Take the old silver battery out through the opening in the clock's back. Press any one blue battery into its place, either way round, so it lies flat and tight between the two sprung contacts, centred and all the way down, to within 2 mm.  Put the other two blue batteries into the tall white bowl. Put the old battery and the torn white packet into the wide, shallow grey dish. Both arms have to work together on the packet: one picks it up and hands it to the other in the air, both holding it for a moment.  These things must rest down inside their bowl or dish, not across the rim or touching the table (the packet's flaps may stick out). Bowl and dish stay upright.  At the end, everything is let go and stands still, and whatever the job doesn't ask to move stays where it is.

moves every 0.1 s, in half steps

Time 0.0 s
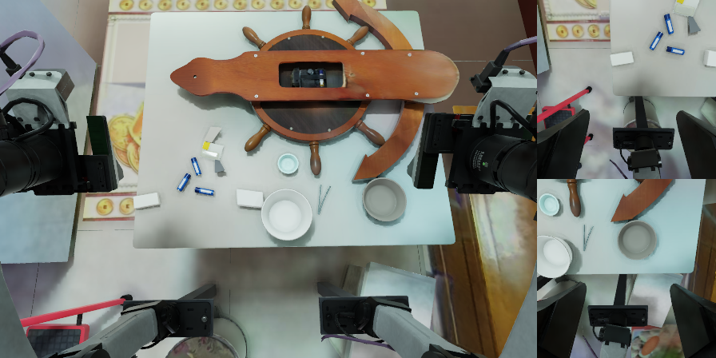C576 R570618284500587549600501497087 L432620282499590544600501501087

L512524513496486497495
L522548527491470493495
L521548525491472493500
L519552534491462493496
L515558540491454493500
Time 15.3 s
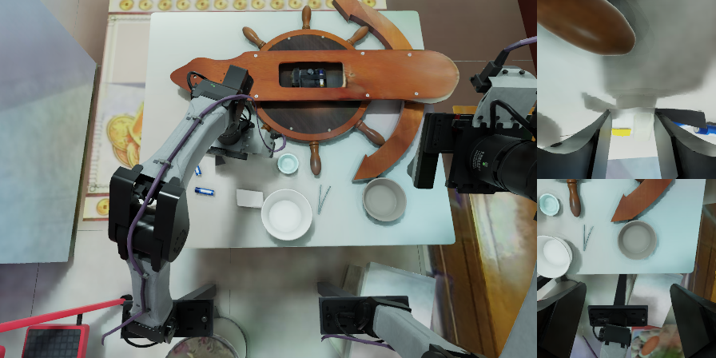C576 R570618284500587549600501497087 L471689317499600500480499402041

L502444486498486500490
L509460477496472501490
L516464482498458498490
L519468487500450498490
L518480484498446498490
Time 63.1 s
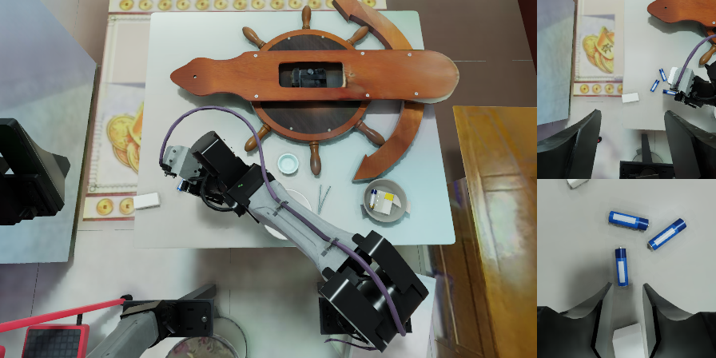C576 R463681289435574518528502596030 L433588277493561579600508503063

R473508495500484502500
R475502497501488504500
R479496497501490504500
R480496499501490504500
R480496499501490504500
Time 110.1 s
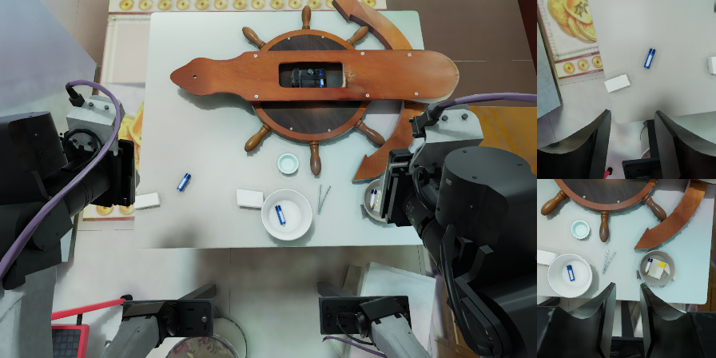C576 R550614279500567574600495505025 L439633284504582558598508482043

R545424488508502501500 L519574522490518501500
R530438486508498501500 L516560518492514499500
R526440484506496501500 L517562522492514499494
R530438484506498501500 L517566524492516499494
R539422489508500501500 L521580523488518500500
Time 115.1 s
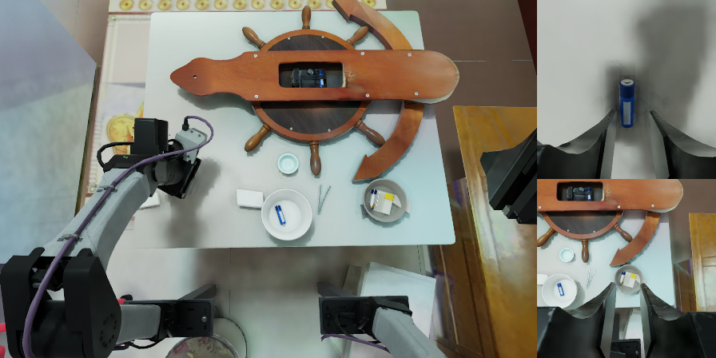C576 R569585279506557582600496496025 L449693292516596524588498453032

L500502518508500501500
L500500516506500499500
L500500514
L502498514
L502498516506500501500
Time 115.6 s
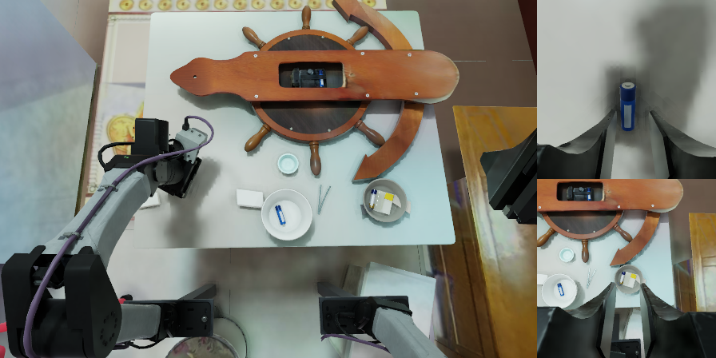C576 R569585279506557582600496496025 L449693293516596525588498453032

L500496514506500501500
L500498512
L499498508
L501498504
hold
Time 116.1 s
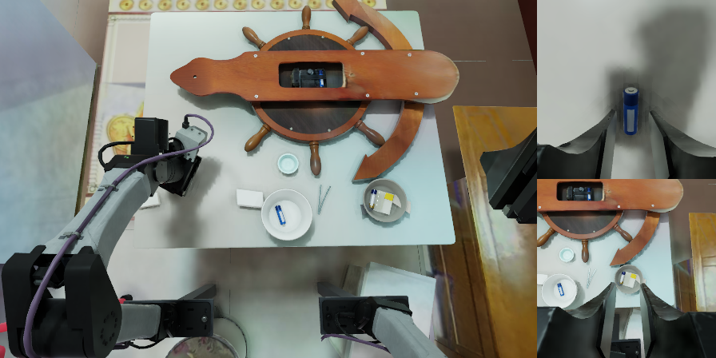C576 R569585279506557582600496496025 L449693294516595527588499453032

L500498502500500500468
L498498500500500500468
L498498500500500500485
L498498500500500500488
L498498500500500500488
L498498500500500500488
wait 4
L512472496500496500490
L523446493500494500490
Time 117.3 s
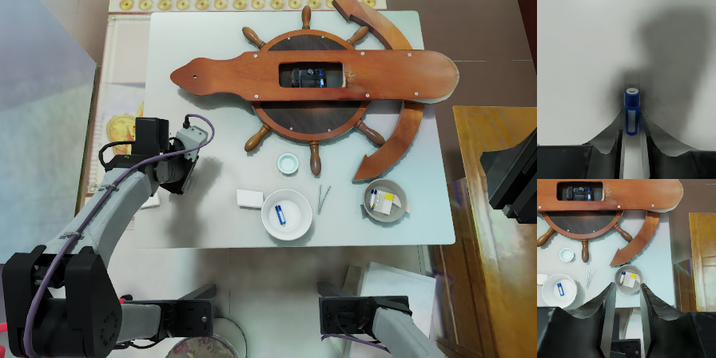C576 R569585279506557582600496496025 L450693294516595527588499452013

L547436488500486500490
L564432480502478502490
L569440471502470502490
L566446467500464502490
L563448470500460502490
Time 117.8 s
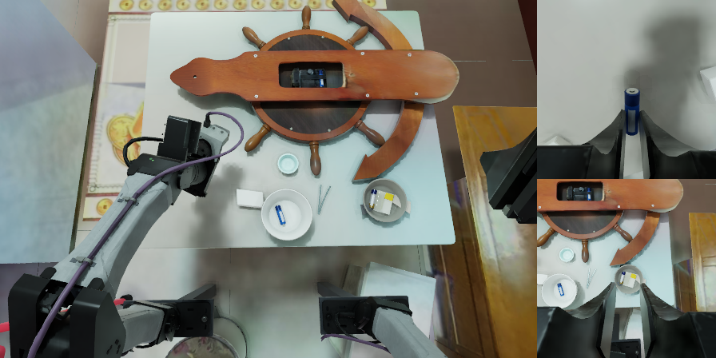C576 R569585279506557582600496496025 L463685291516595528589498455013

L561448474502460502490
L561446476504460501490
L561444474504458501490
L559444476504458501490
L561444474504458501490
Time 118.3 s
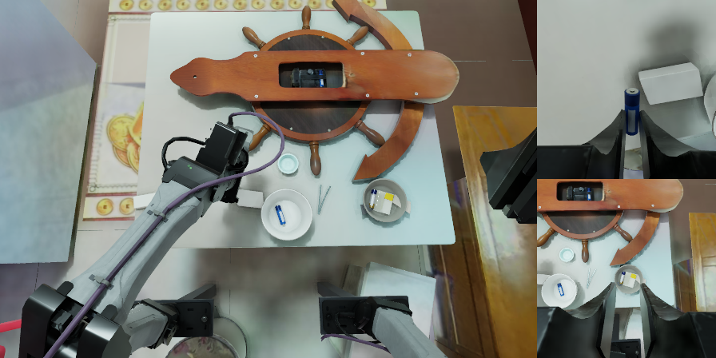C576 R569585279506557582600496496025 L480679286511595528595498469013

L559446474504458503490
L557450474503458504490
L555456473503458504490
L555464473499458506490
L551474471497458508490
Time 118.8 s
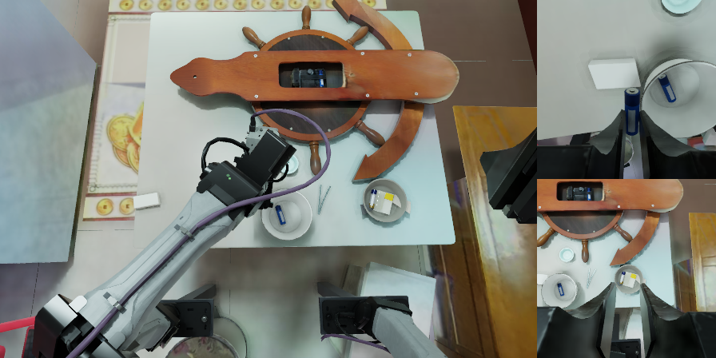C576 R569585279506557582600496496025 L498669281508594532599497485013

L553480471497458508490
L551486471499456508490
L547488472499458508490
L526494480499464508490
L511510489501466508490
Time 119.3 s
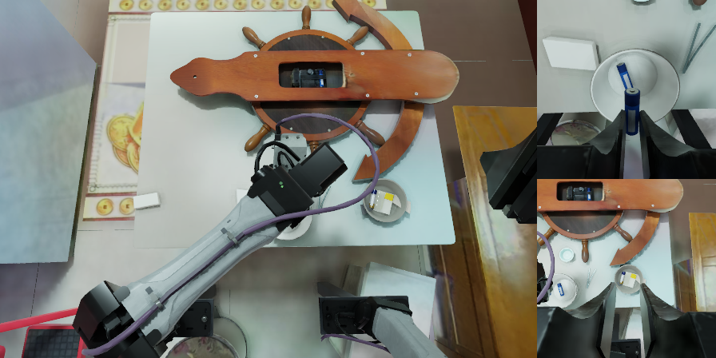C576 R569585279506557582600496496025 L512666276503595531600497501013

L499522492501470510490
L499526496501472510490
L501526496503476508490
L501520496503480508490
L500514500505482505490
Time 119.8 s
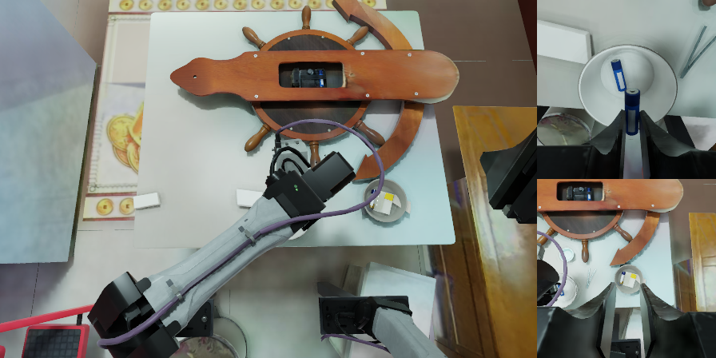C576 R569585279506557582600496496025 L514671274499595530599498511013

L500516502505484505490
L500518502505484505490
L502518502505484505490
L501516504505486505490
L499512506507488505490
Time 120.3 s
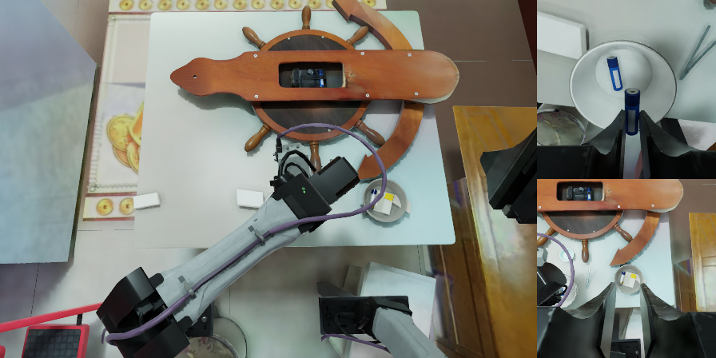C576 R569585279506557582600496496025 L516674273496596529599499516013

L495506509507490505490
L495502509507492505490
L495502509507492505490
L495502509507492505490
L495502509506494503490
